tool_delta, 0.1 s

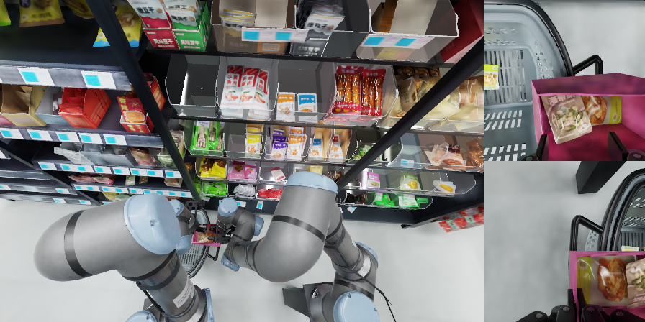R -86 1072 202, -14 98 -16, -99 -13 6, 5. L -201 1049 209, 17 98 -9, 98 -18 -7, 59. Camera 1622, 1 86 52, 100 -1 0

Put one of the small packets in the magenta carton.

R500500500500500500495 L501501486500501500500
